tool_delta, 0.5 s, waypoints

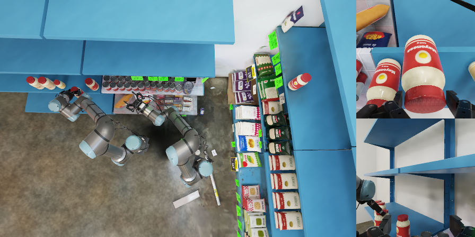R -310 1360 445, -80 0 60, 60 0 80, 88. L -771 1497 536, 0 76 65, -100 0 -1, 69. Camera 1656, 5 98 20, 100 -5 0

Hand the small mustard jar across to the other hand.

R595671327441500500500 L500500500500500500460
